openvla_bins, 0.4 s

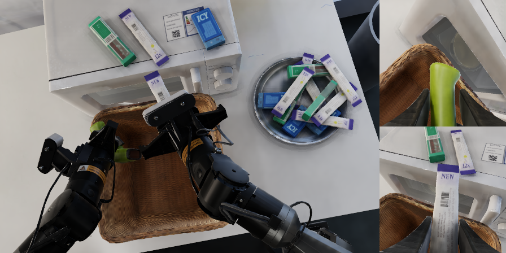R -36 -28 609, -37 -51 78, 88 -45 13, 29. L -178 23 663, -1 -50 87, 47 -77 -44, 31. Camera 889, -10 -21 -97

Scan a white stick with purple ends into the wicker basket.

118 168 121 138 110 137 64 128 128 128 128 128 128 0
